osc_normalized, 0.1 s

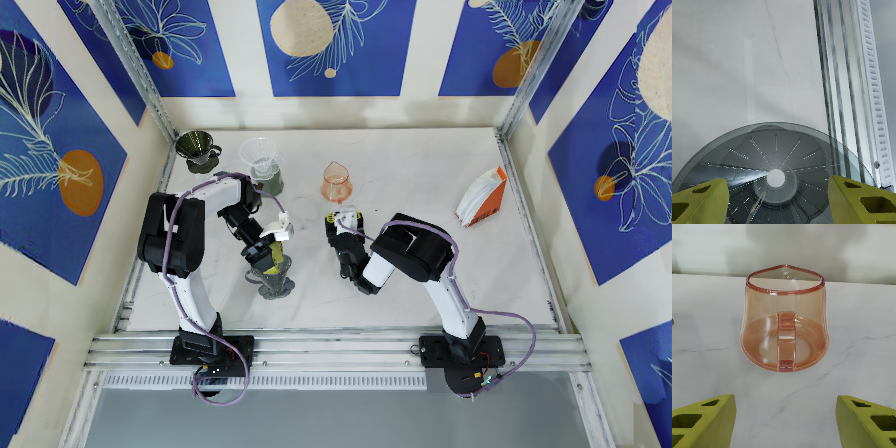R 366 -16 63, 98 13 -16, 13 -99 2, 50. L 197 152 93, -49 -55 -67, -83 5 56, 49. Camera -207 -15 950, 52 2 -85, 0 -100 -2

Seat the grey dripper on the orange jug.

[0.000, 0.000, 0.000, 0.000, 0.000, 0.000, -0.07, 0.000, 0.000, 0.000, -0.002, -0.001, 0.005, 0.84]
